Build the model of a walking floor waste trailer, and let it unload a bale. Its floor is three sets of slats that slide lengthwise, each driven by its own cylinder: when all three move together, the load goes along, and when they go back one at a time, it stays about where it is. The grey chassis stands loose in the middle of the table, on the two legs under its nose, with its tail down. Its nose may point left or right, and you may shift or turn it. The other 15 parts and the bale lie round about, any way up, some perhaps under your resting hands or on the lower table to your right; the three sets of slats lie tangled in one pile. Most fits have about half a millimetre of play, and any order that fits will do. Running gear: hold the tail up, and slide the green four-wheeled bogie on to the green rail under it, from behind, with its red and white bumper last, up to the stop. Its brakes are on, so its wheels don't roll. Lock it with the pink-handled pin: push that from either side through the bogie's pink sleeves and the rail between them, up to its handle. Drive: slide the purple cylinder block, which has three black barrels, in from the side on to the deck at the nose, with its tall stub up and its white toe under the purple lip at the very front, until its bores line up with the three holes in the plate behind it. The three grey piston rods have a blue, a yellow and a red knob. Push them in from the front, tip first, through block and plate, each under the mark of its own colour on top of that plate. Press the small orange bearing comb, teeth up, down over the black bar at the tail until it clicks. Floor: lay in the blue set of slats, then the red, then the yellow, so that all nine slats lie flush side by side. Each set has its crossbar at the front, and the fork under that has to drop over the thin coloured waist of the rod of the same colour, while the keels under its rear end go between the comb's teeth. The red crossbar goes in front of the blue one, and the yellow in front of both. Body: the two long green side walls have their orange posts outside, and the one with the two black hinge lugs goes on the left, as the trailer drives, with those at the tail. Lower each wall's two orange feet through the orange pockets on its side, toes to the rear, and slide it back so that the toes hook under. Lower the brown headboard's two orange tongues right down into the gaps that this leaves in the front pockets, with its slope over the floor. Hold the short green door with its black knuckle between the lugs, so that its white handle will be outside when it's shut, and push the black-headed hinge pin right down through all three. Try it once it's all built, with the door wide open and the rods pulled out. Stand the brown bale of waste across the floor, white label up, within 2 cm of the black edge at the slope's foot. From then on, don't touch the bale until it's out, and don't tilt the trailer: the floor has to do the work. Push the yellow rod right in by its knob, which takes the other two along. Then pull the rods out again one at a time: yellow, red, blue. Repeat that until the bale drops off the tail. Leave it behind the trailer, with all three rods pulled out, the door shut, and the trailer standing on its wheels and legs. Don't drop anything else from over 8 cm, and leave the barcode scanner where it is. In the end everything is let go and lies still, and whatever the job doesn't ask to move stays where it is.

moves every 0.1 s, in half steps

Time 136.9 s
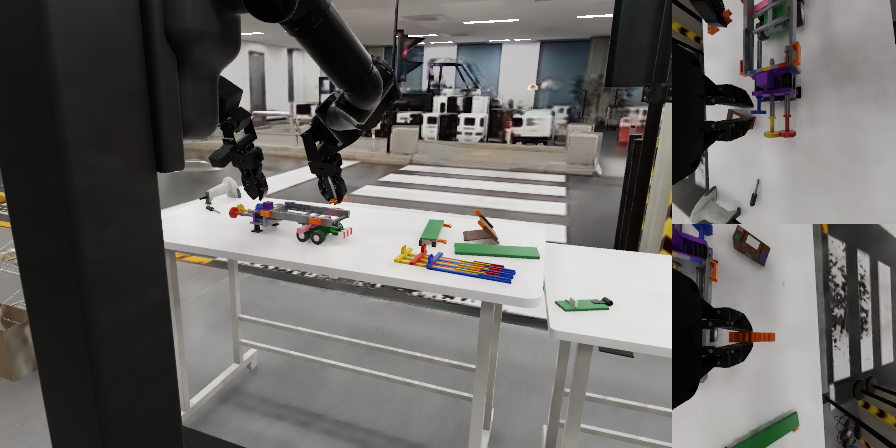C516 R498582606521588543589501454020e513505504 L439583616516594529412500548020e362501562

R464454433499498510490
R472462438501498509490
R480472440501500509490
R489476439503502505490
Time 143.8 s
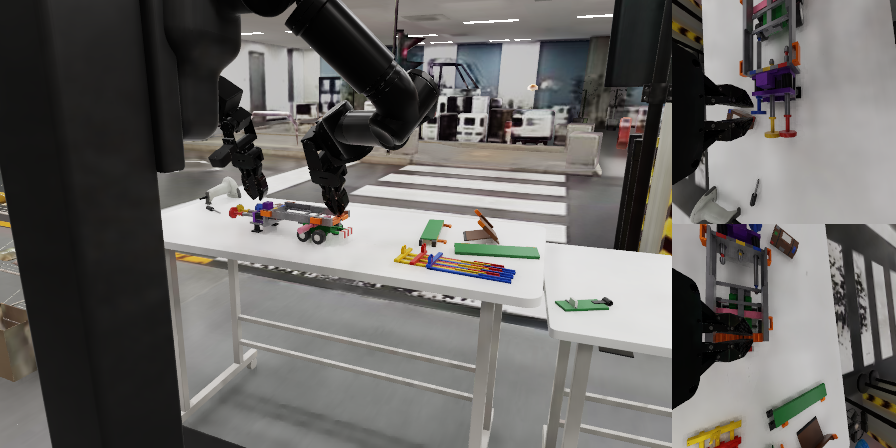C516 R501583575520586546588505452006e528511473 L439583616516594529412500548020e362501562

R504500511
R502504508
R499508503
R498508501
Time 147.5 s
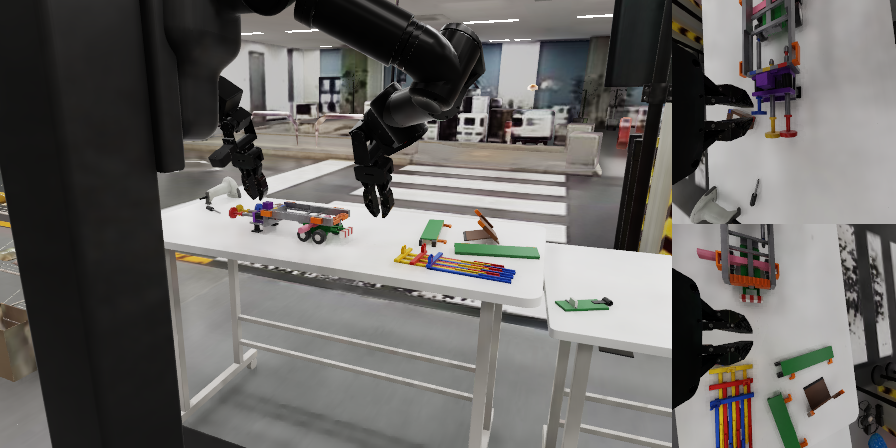C516 R529580555518591537587503450014e542496456 L439583616516594529412500548020e362501562

R548512443494500501508
R550510444494500501506
R548510443492500502509
R549510442492500502508
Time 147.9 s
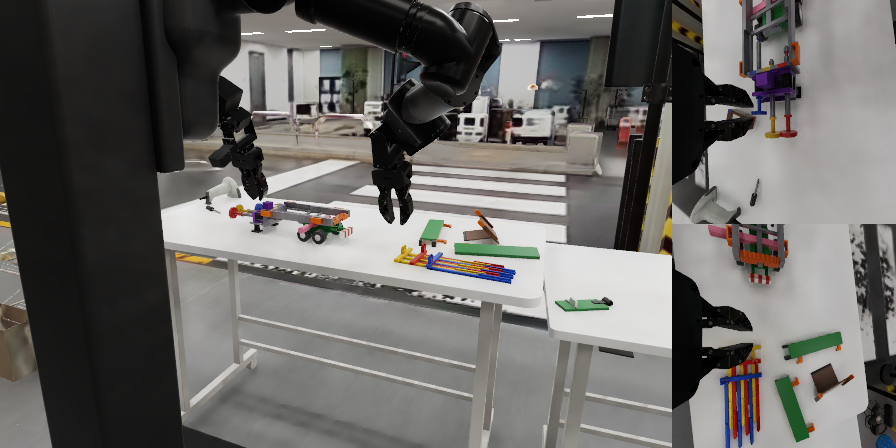C516 R539582542516593533587502451025e545488448 L439583616516594529412500548020e362501562

R548510443491500501506
R548510441491500501506
R545510443492498502500
R544510446491500501500
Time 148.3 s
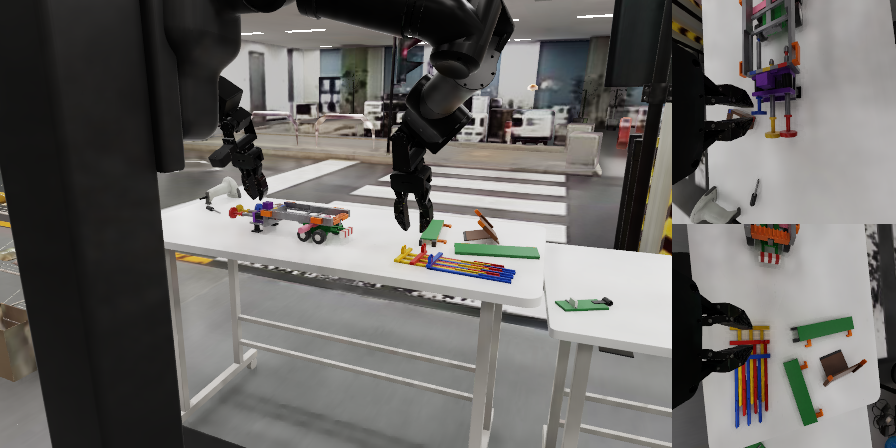C516 R549584531515595528587500451031e547482443 L439583616516594529412500548020e362501562

R536510455493500500500
R527512463494498501500
R523514468494498501500
R519512473
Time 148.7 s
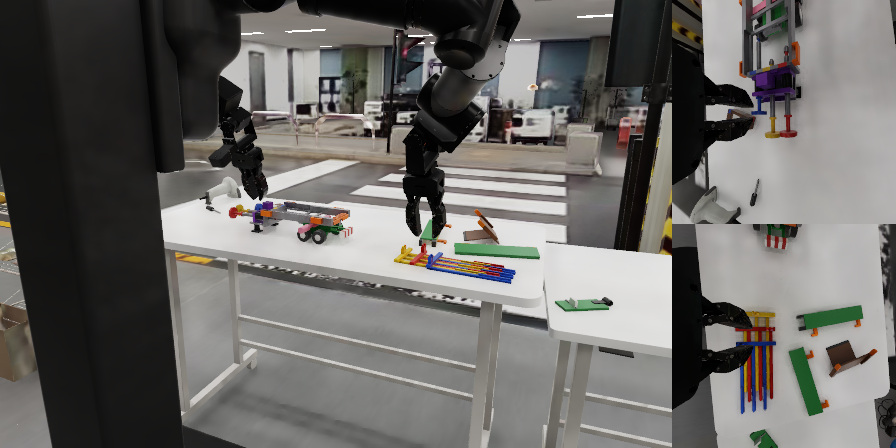C516 R554585525514596525588499452032e548479441 L439583616516594529412500548020e362501562

R512510481
R509512488
R506516494498500501500
R506518494
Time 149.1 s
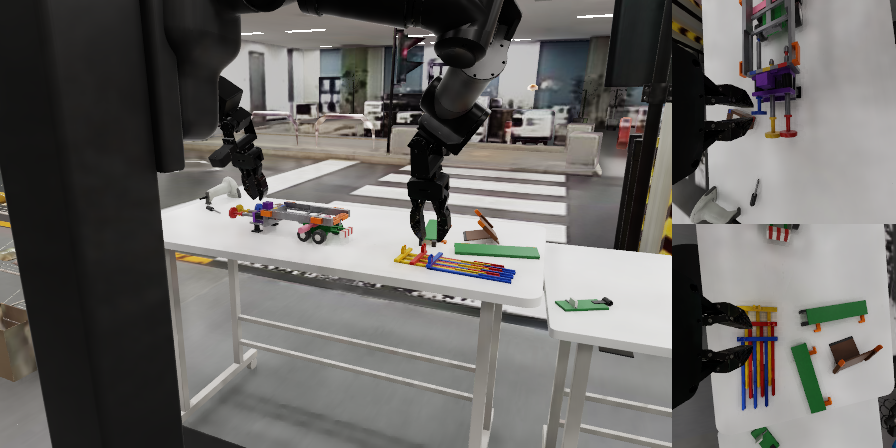C516 R556587523514596524588499452032e548478441 L439583616516594529412500548020e362501562

R504516495
R506516494
R503516493
R501512495
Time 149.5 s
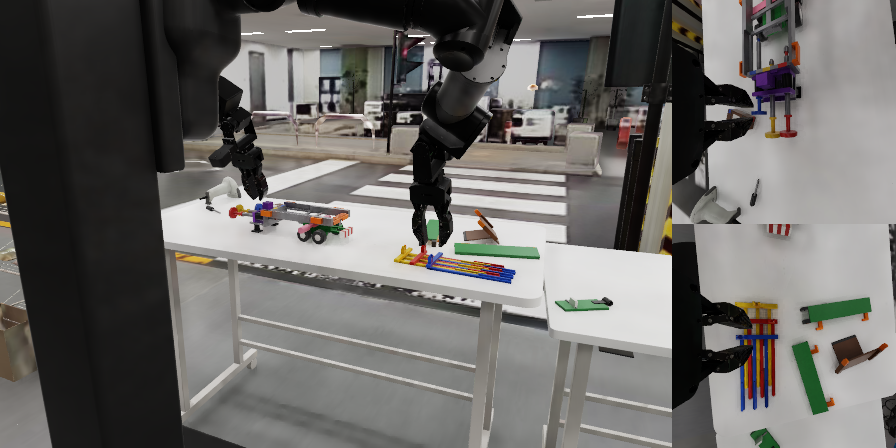C516 R557590522514596524588499452032e547480441 L439583616516594529412500548020e362501562

R499506498
hold
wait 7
R501522502499498503500
R503544505
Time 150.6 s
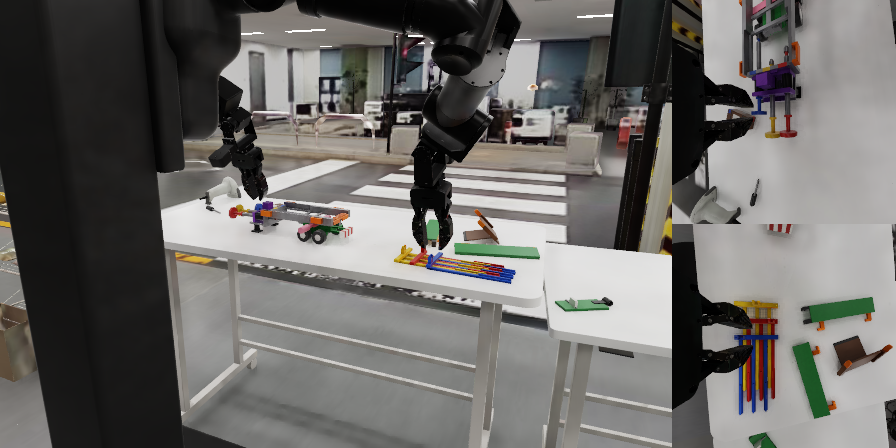C516 R557593523513596524588500453032e547482442 L439583616516594529412500548020e362501562

R503550505
R504544507
R505530504
R504520502
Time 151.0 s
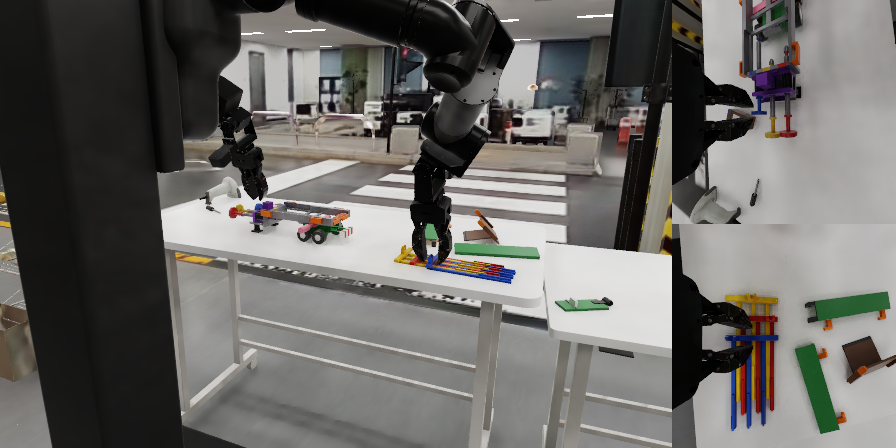C516 R558601524512596523588500453032e545487445 L439583616516594529412500548020e362501562

R504508502498500501468
R501502502498500501468
R502502496500500500477
R503502493499500498489
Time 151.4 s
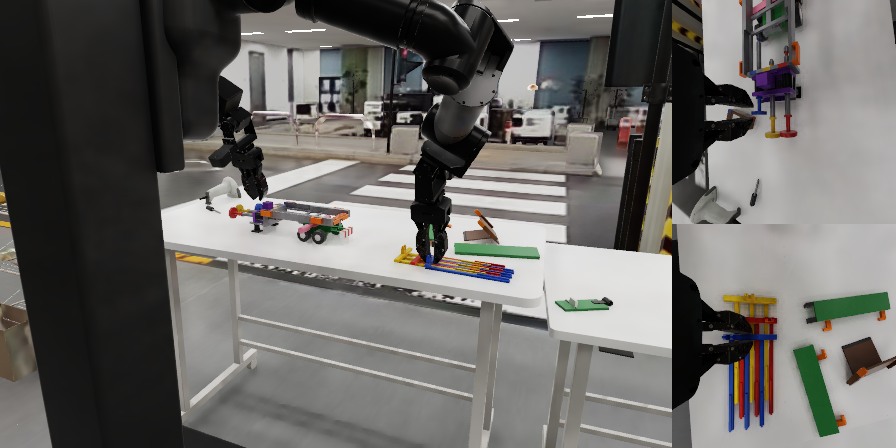C516 R558601525512597524588501453012e545488446 L439583616516594529412500548020e362501562

R503502493499500498489
R501502495497500499489
R501496495
R501490495
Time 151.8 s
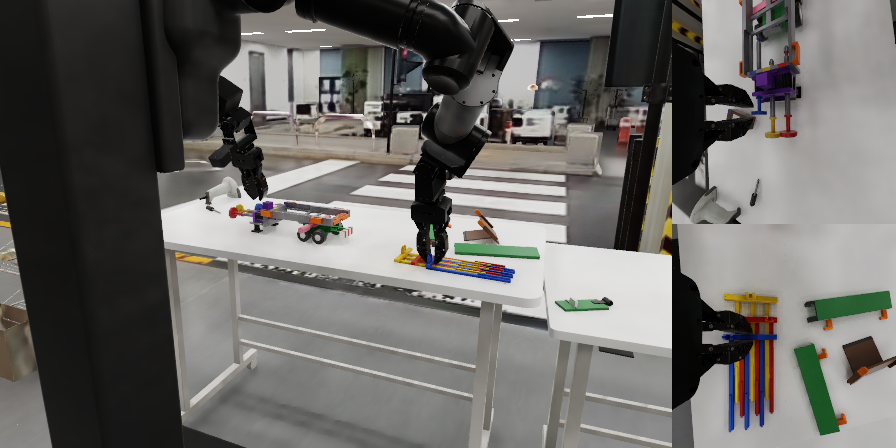C516 R558601524512597522588500453012e545487446 L439583616516594529412500548020e362501562

R502472499
R499456503
R502444508
R503442510
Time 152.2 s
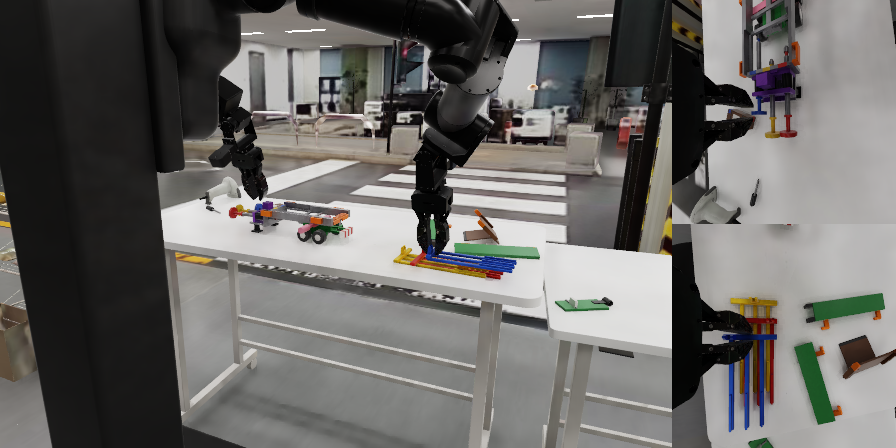C516 R558594523512597521588500453012e547483444 L439583616516594529412500548020e362501562

R503464510
R501484509
R500494507
R500494507
R500494507
R500494507
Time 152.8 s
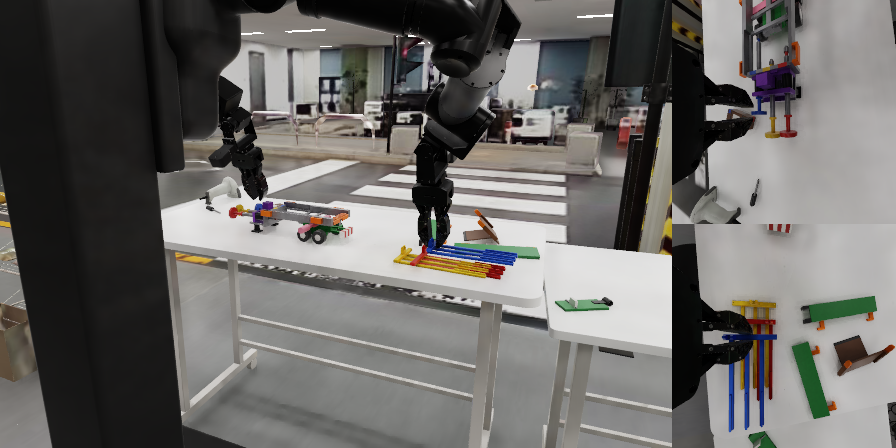C516 R558591523512597522588500453012e547481443 L439583616516594529412500548020e362501562

R501496506
R502496503
hold
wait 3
R480480510504498502490 L504476491497498495500
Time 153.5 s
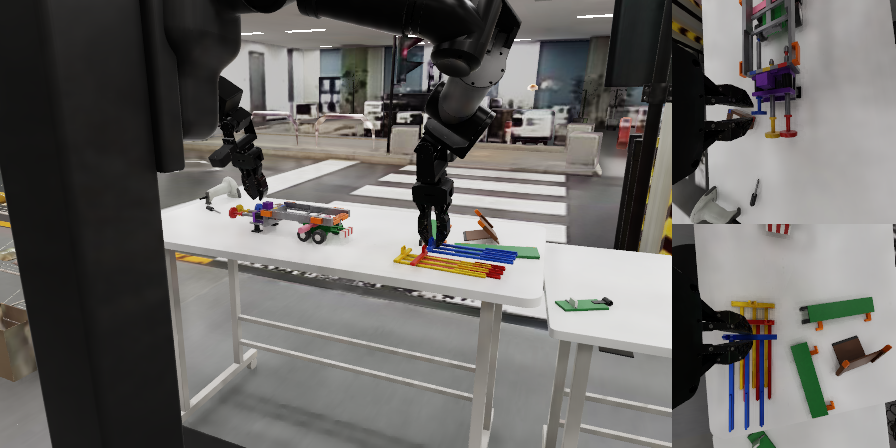C516 R557590524512597523588500453012e547480443 L439583616517594529412501548020e361501562

R461460516507496503490 L508452481494496490500
R434450530519488508490 L510446471481490472500
R415452537529478513490 L513454460468486458500
R403456537534474514490 L506464459465480453500
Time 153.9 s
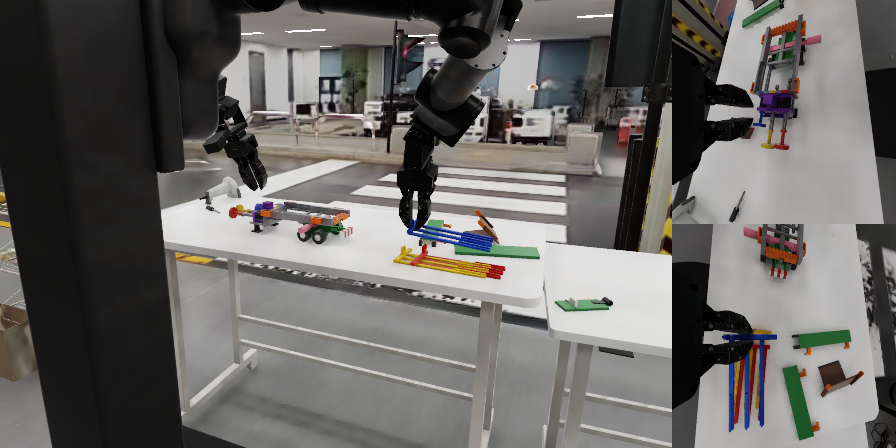C516 R544579532502592539592513464012e548474439 L441573609536592515412528538020e352501560

R402460538534472514490 L509468457464480452500
R395464535535472516490 L507478454462480453500
R393466536535472516490 L508480455462480453500
R395468535534474517490 L507482454462480453500
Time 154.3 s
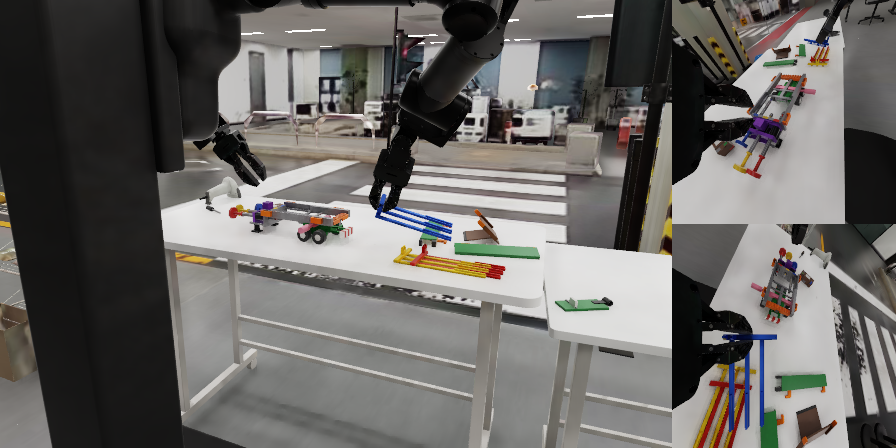C516 R524571541483578561595530488012e548470436 L444567599565576499425565514020e341503553

R394468538534474517490 L507484454462480453500
R394468538535474516490 L507488456461478454500
R393468539536472518490 L507490454461478454500
R394470538535472519490 L509492457462480455500
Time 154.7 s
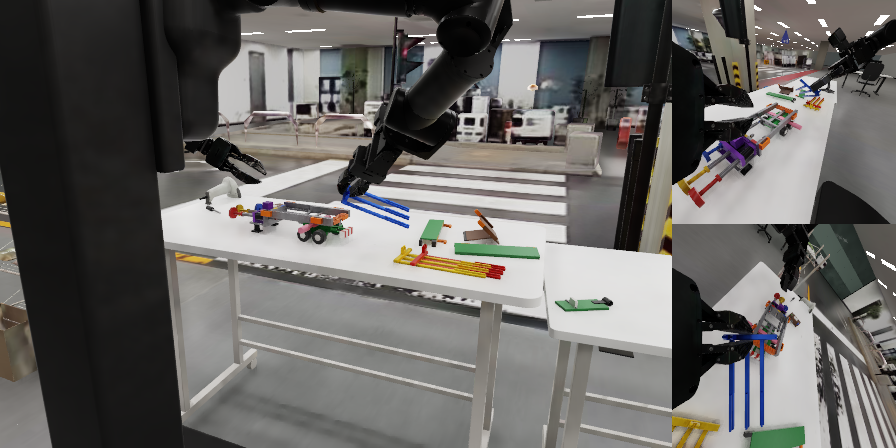C516 R503563550461556573590540517012e546477436 L447563589588547493453587484020e336508544

R397470538535474516490 L514492457461480454500
R397470538535476516490e471586506 L523490456461480454495
R396470537534476517490e461594509 L525494457462482455495
R403470540534478517490 L532492464467484461500
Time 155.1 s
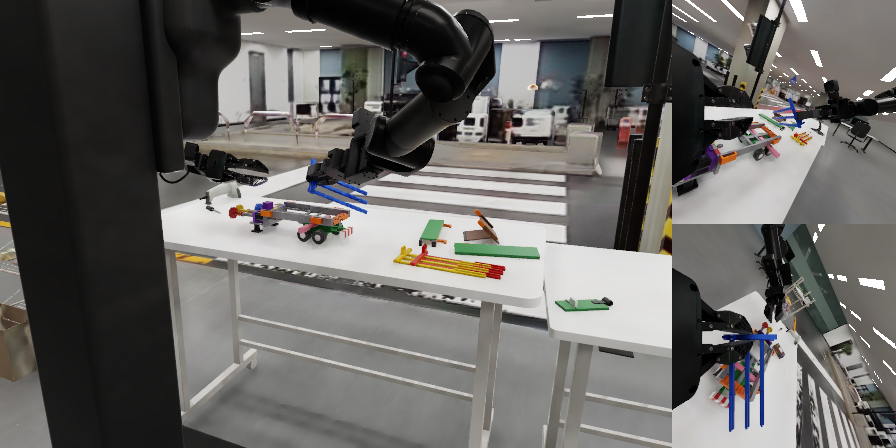C516 R481556558442532575580542543012e541493438 L452559581599514497486589456016e338516537

R406470538534478514490 L536494471471486466500
R413476529529480513490 L544496480483492480500
R421480524521484511490 L547502488494496494500
R436488517510492505490 L528498497
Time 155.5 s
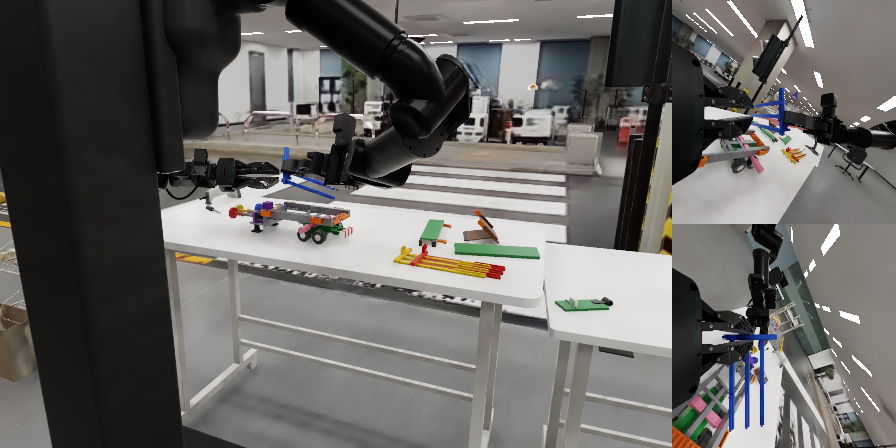C516 R465551563431513571570539560012e533506444 L460559578600502502500585447015e344521533

R444490512 L511496496
R467496503
R485496498
hold
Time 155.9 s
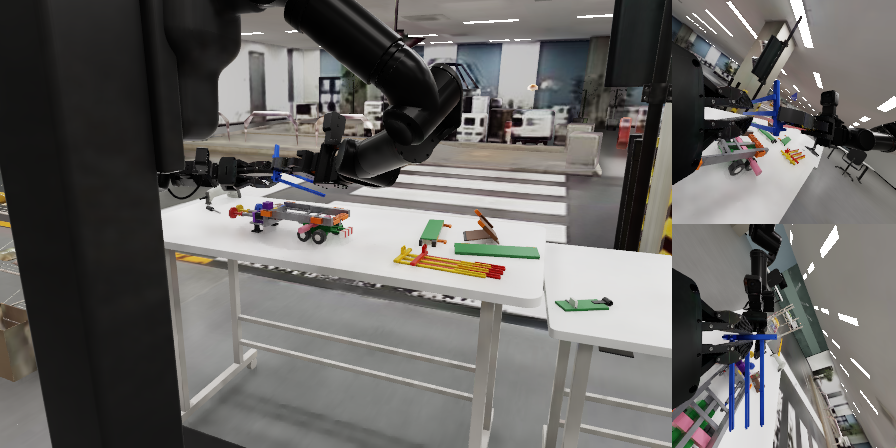C516 R460550565431512571569539561012e532509445 L461558578600501502500585447015e344522533

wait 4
L517502501
L529502501501502502500
L530500503
L522500506
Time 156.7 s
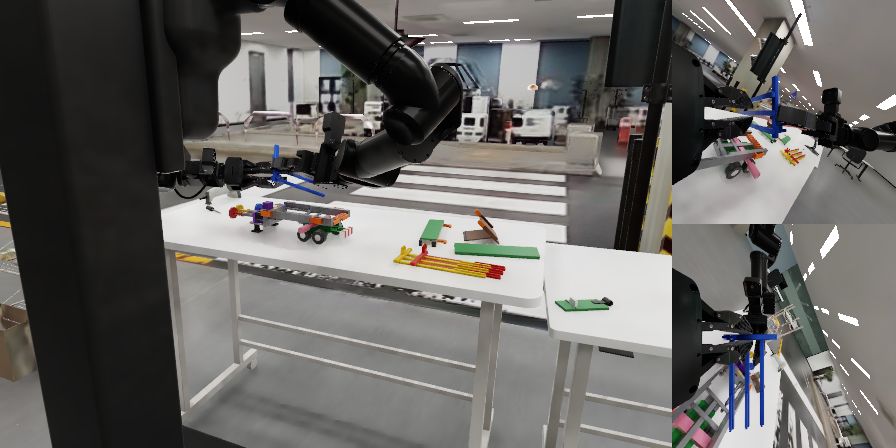C516 R459550564431512571569539561012e532509445 L465559578600502501499585448015e348522533

L520502502
L517500501
L515500502
L513500502
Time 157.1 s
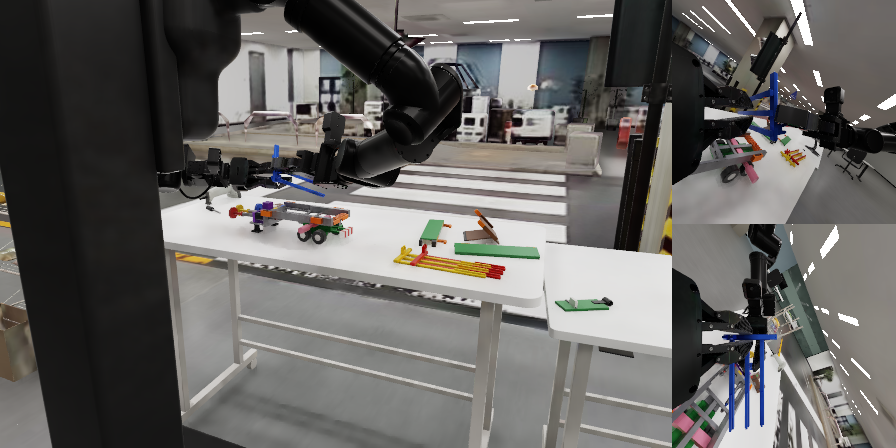C516 R459550564431512571569539561012e532509445 L469559578600502501499585448015e350523534

L513500502
L514500501
L510500501500500500484
L503500501500500500484
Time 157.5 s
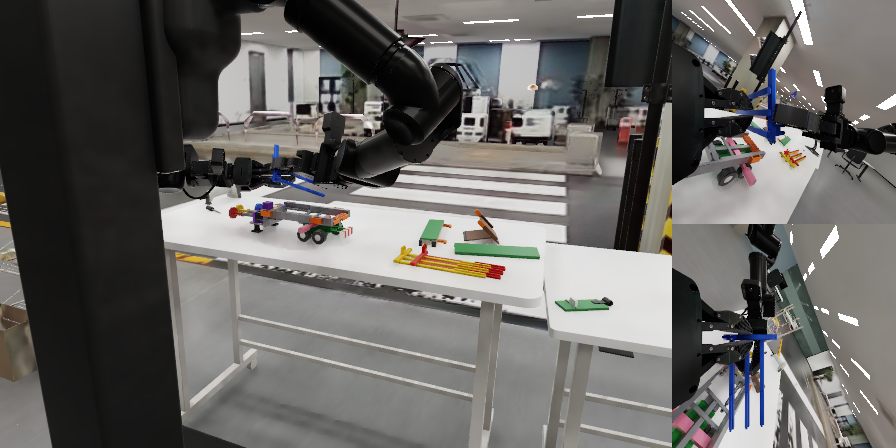C516 R459550564431512571569539561012e532509445 L471559578600502501498585448010e351523534

L499500503500500500490
L499500503500500500491
L499500503500500500491
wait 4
R500500500500500500516
R500500500500500500516
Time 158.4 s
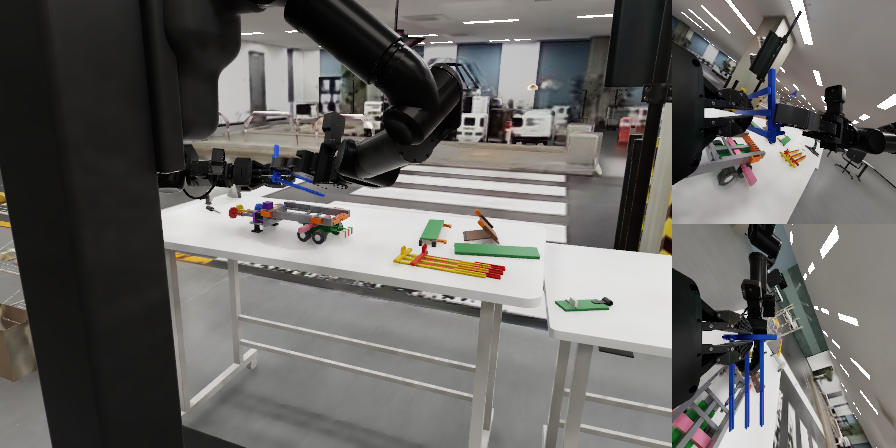C516 R459550564431512571569539561017e532509445 L471559578600503501498585447009e352523534

R500500500500500500514
R500502500500500500506 L502496499
L502496499
hold
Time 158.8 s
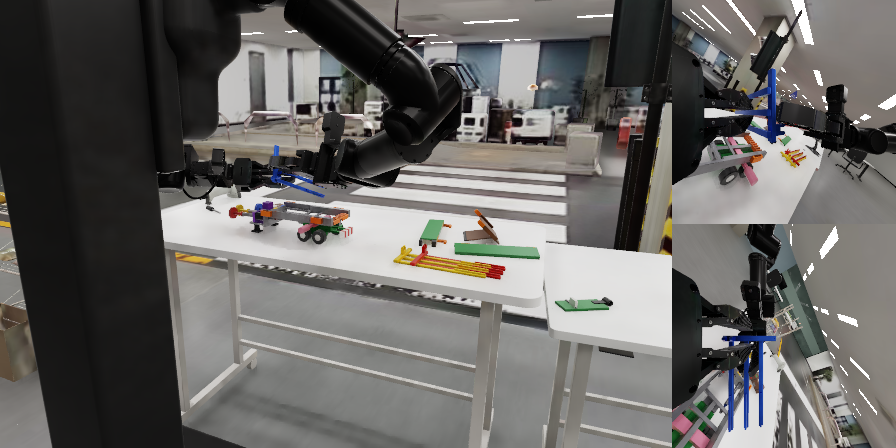C516 R459550564431512571569539561026e532508445 L471559578600503501498585447009e352523534

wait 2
R518498483
R535496465
R548496455
R545492454
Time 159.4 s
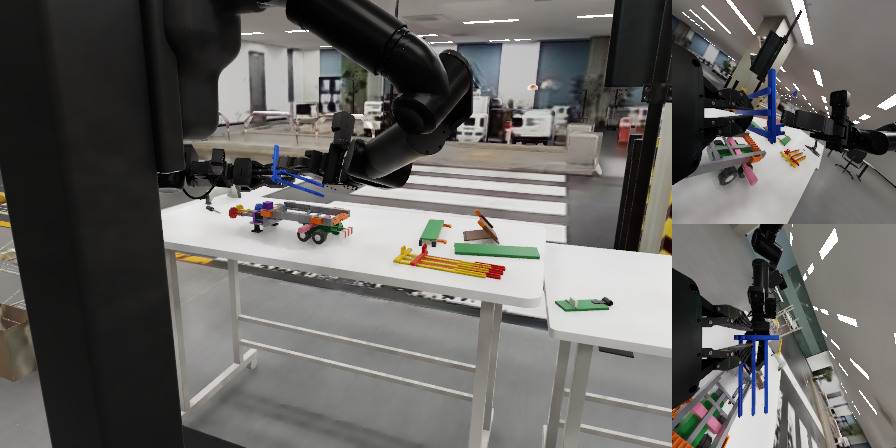C516 R466549558430512571569539561026e535503440 L471559578600503501498585448009e352523535

R539492460 L494502501512506500491
R532494467 L485506502522512498491
R518496483 L492510510538520501491
R506498494 L503512510549526501491
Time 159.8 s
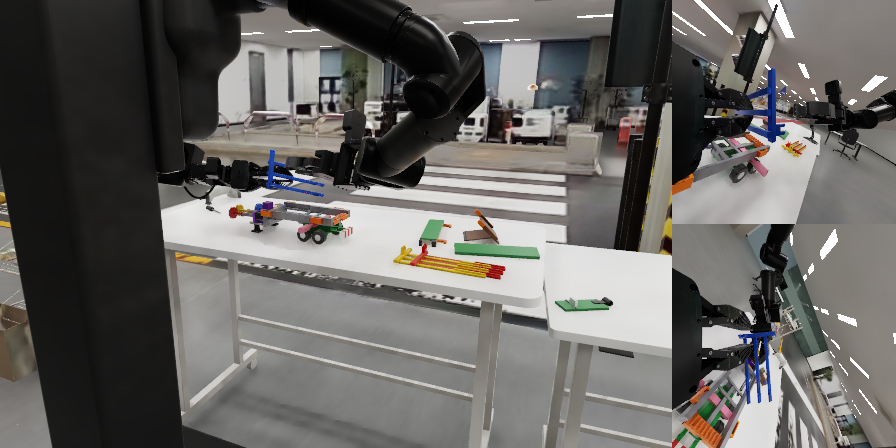C516 R471548552431512571569539561026e538498437 L469561577599503489493594467009e355520542

L516502511555528498491
L521502511556528499491
L521504508556530499491
L524504509556530499491
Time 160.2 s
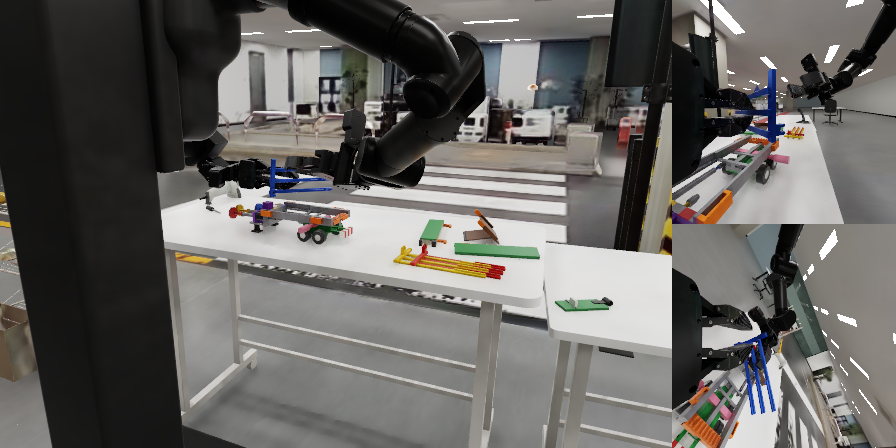C516 R471548552430512571569539561026e538498437 L473562578595510470492599509009e364512553

L525506506557530498491
L525506506557530498491
L527506502557532498491
L527504502557532498491
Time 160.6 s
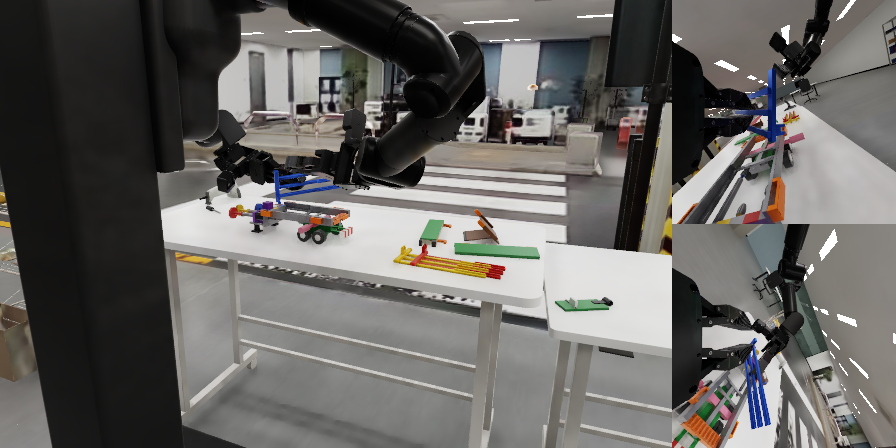C516 R471548552430512571569539561026e538498437 L477564579587525457499587549009e371506559

L527506502557532498491
L527508502557532498491
L529508501557532498491
L526508501557532498491
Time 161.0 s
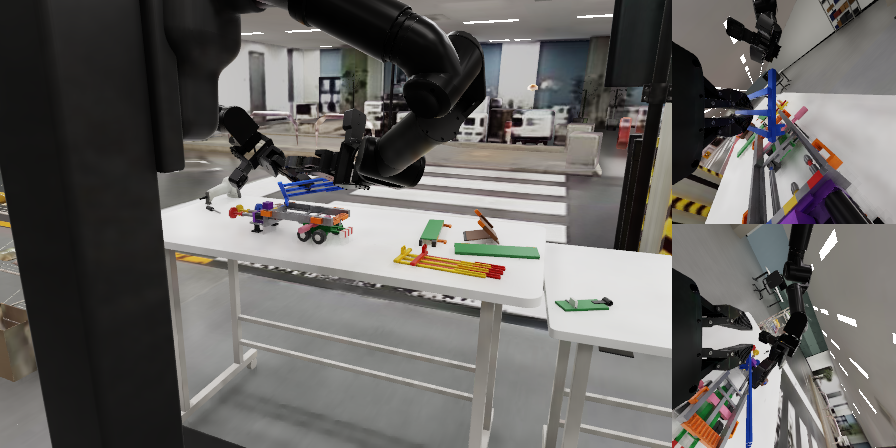C516 R471548552430512571569539561026e538498437 L482567580577544453514560579009e375502563

L526510501556532497491
L527514502556532497491
L526518501557530498491
L524520502556530499491
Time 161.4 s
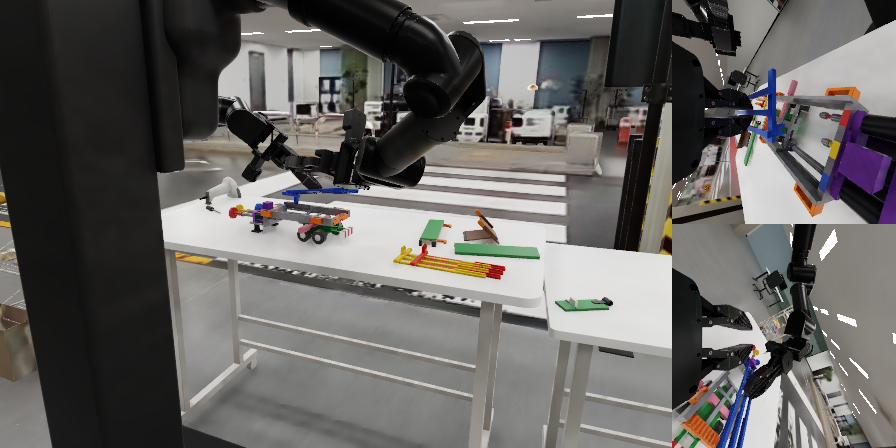C516 R471548552430512571569539561026e538498437 L487570581567562459533524591009e378498564

L521520499547528497491
L519524500543524498491
L512534500528514500491
L511538498512508500491
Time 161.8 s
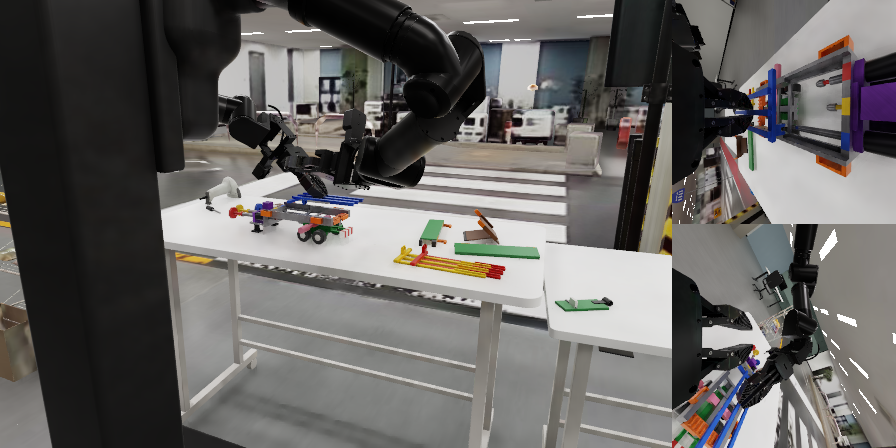C516 R471548552430512571569539561026e538498437 L490575581563570467546501589009e380497565

L504528502
L498514504
L499502503
hold
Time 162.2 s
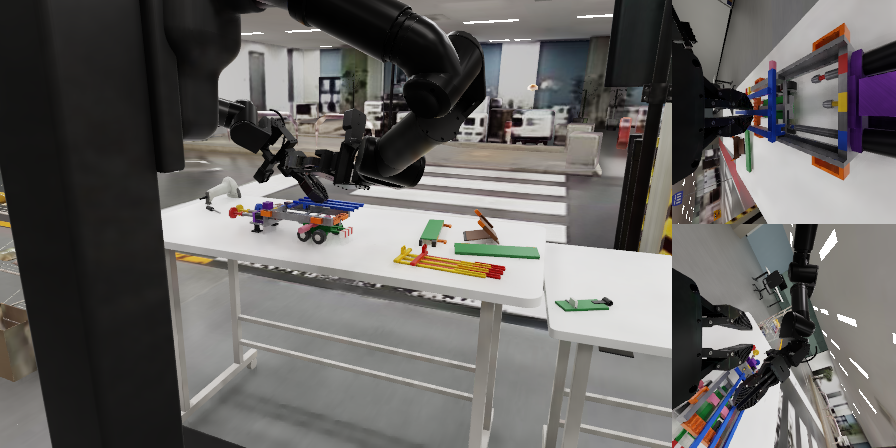C516 R471548552430512571569539561026e538498437 L490578581562571467546501589009e382498564

hold
L500504500
L500506500
L499510498
L499510498
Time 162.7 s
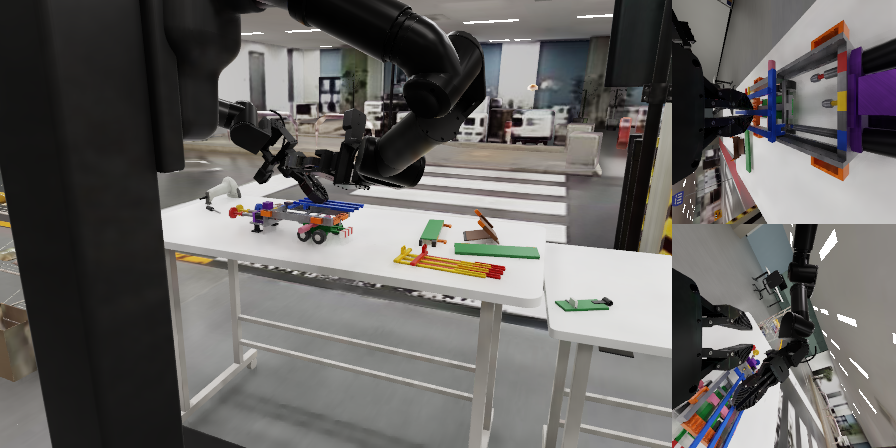C516 R471548552430512571569539561026e538498437 L491579581562571467547501588009e382499564

L499510498
L500510500
L498512501
L498512501
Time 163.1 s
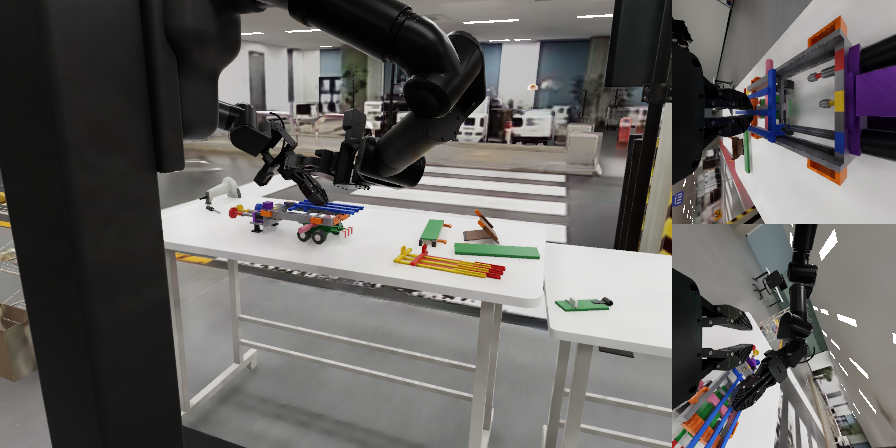C516 R471548552430512571569539561026e538498437 L490581581562571467547500588009e383499563

L498512501
L500510500
L499510498
L499512498
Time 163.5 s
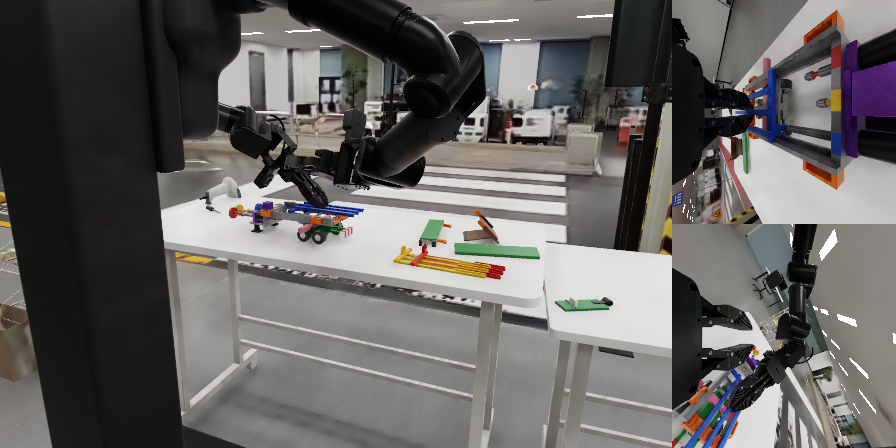C516 R471548552430512571569539561026e538498437 L490582581562571467547500588009e384500563

L500512500
L498512501
L498510501
L498508501
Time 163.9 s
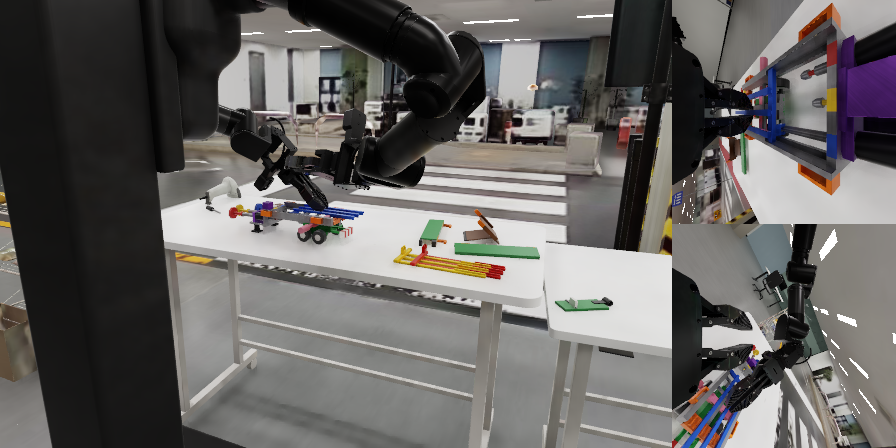C516 R471548552430512571569539561026e538498437 L490584581562571467547501588009e385501562

L500508500
L500508500
L498508501
L498508501
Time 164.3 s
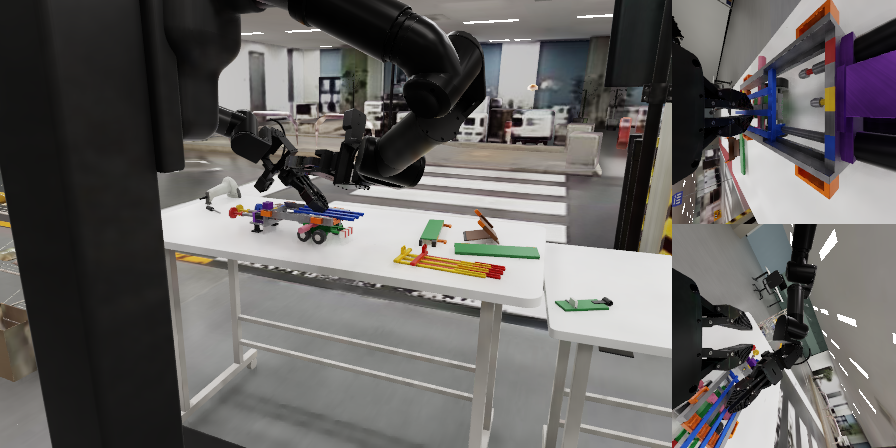C516 R471548552430512571569539561026e538498437 L491585581562571467547501588009e386501562

L498506501
L498506501
L500500500
hold
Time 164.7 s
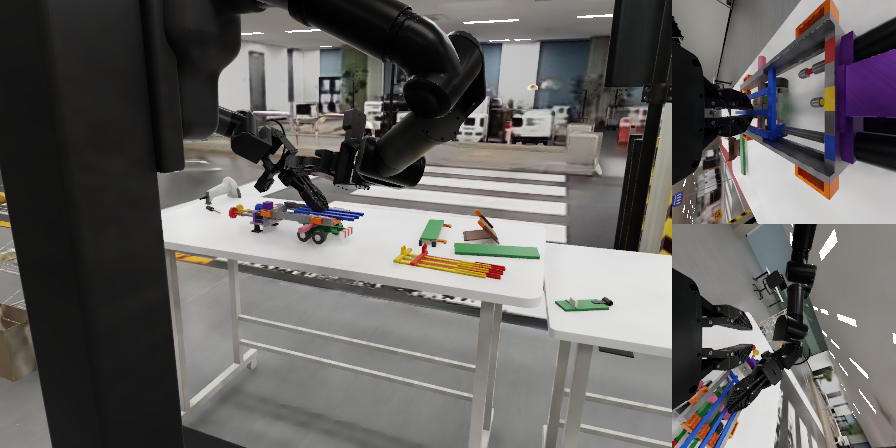C516 R471548552430512571569539561026e538498437 L491585581562571467547501588009e386501561

hold
hold
hold
L500502500500500500514
L500502500500500500510
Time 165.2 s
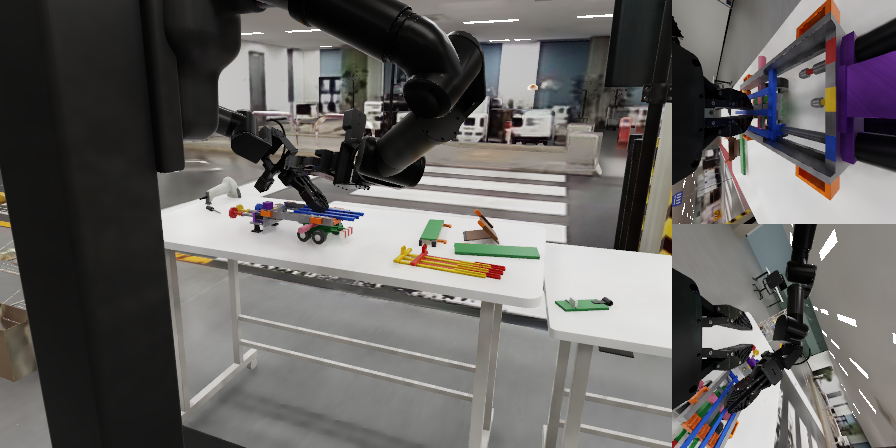C516 R471548552430512571569539561026e538498437 L491585581562571467547500588013e386501562

L498502501500500500508
hold
hold
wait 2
R525510483502504499500 L487482505
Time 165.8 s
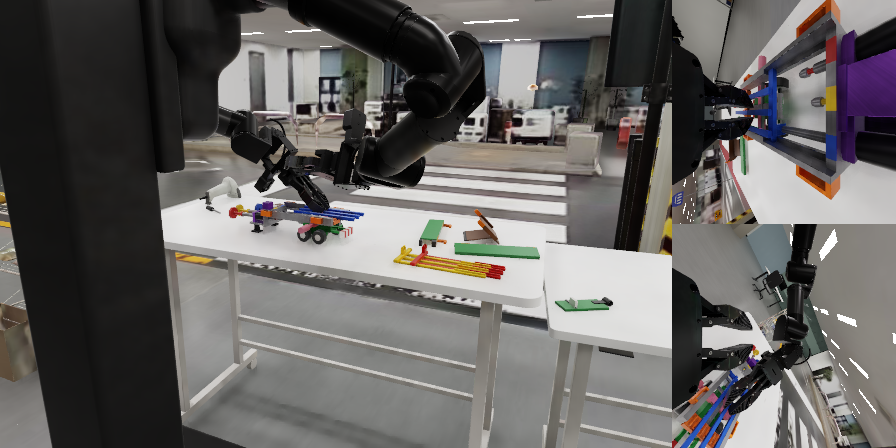C516 R472548552431511571569538561026e538497436 L490585581562571467547501588017e385501562

R549518468502508499500 L477464512
R576544459502524492500 L474448515
R589554461506540487500 L479442512
R591566453503546486500 L482450509
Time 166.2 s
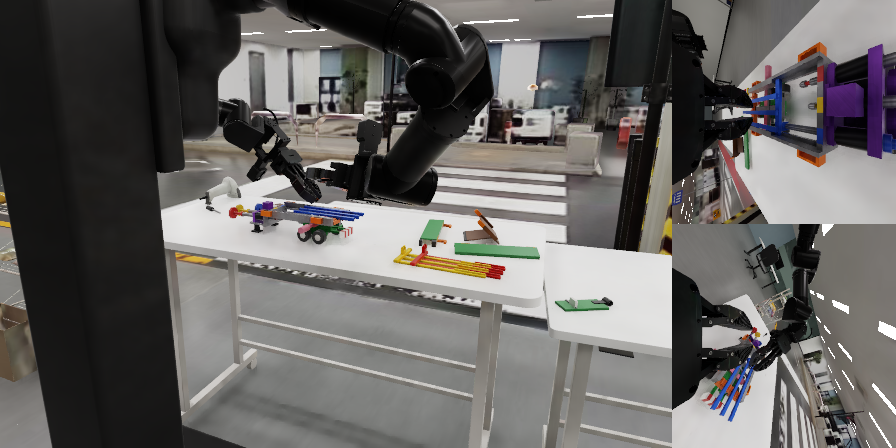C516 R488555545448512585583531547026e537495430 L484577584562571467546501589018e377497565

R592568452502548487500 L484458508
R590568448500550488500 L494474501
R589568447499550487500e454530458 L500486500
R587566443496548486500 L502494496
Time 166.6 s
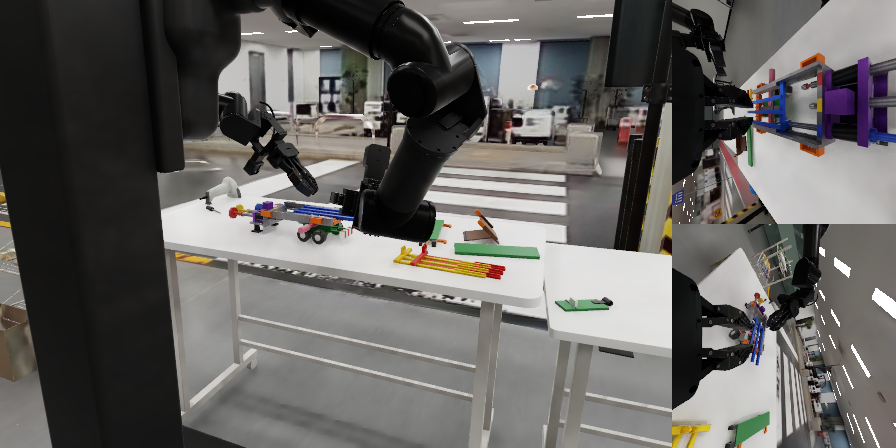C516 R506567536482514597596522515026e530499422 L483573585562571467546500589018e374495567

R591564441495550487500 L502496496
R589564438492548486500 L502496496
R582564435489546486500 L502496496
R580562436489546486500 L502496499
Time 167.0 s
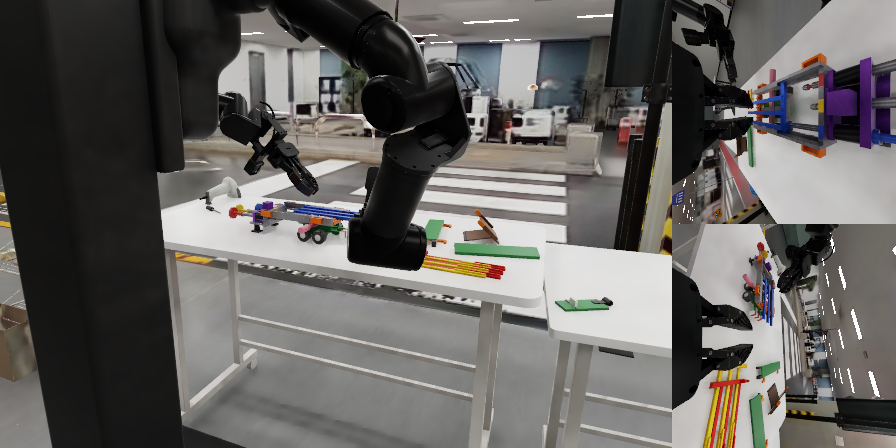C516 R524579524518520596597512479026e521505417 L483573585562571467547501588018e374495567

R576562436487544487500
R568558446486538488500
R562554456486534488500
R548544483492520491500e465530504
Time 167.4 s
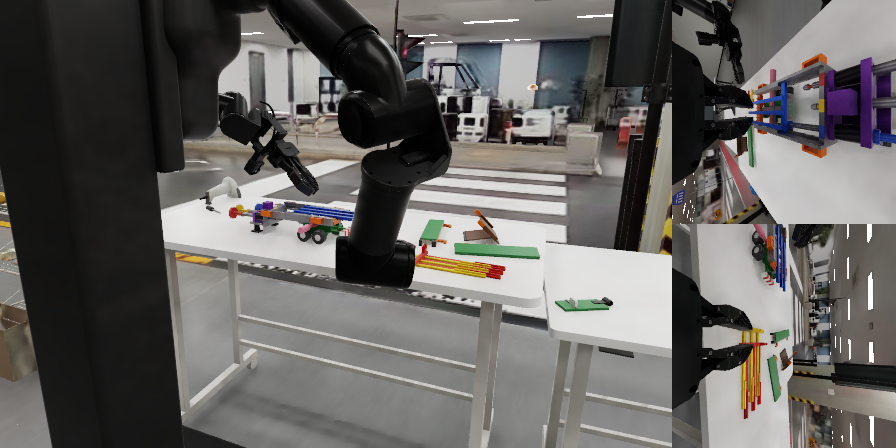C516 R537591514543525586589501455026e514510416 L483572585562571467547501588018e374495567

R537538503496508498500e473530514
R526520508
R512506504
hold
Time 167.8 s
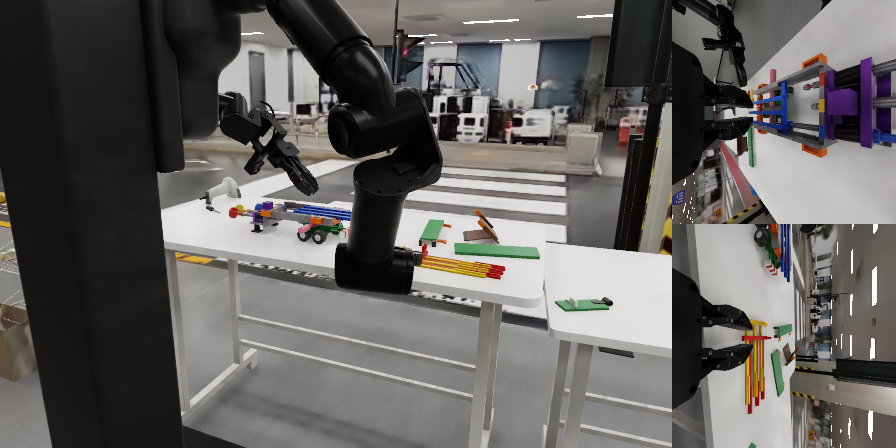C516 R542594514546526585588500453026e511513417 L483572585562571467547501588018e374495567

hold
R508514514
R517526525
R521528532
R520526533
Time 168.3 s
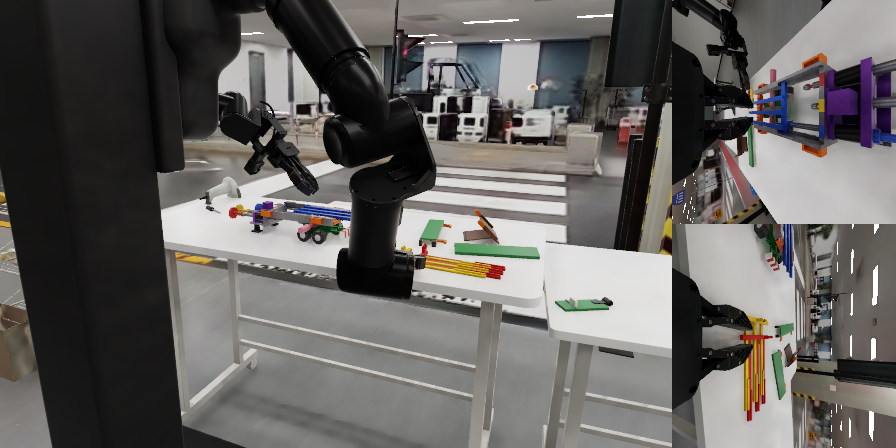C516 R545598519546526585588500453026e509517421 L483572585562571467547500588018e374495567

R513520525
R509514515
R503508505500498500473
R499504503500498500474
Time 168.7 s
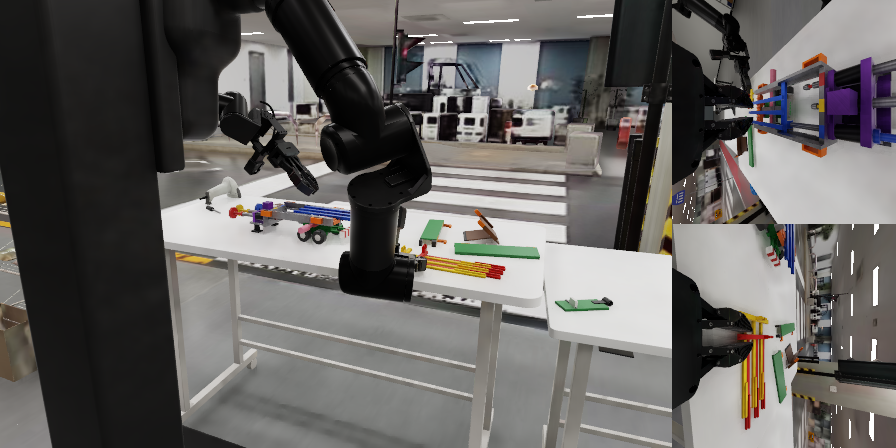C516 R547600522545526585588500453016e508519425 L483572585562571467547500588018e374495567

R497502499500500500481
R497502499501500502489
R497502499501500502489
R498502501500500500489
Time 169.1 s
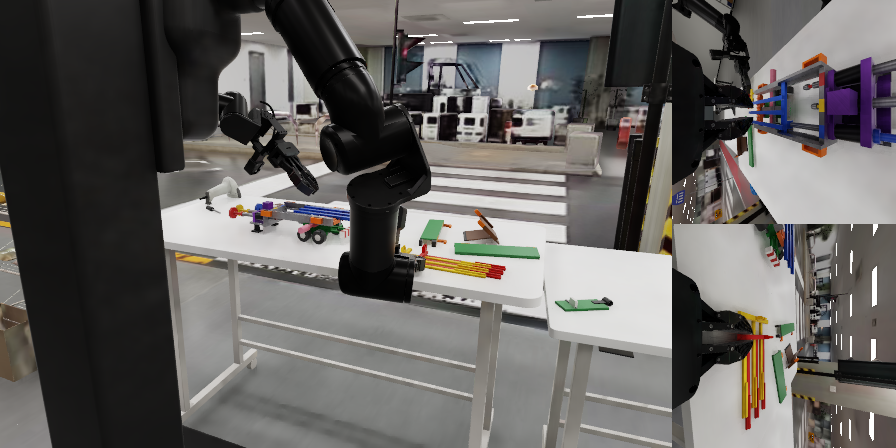C516 R547600522545525586588500453012e508519425 L483572585562571467547500588018e374495567

R498496501
R497490499
R497470499
R500454500
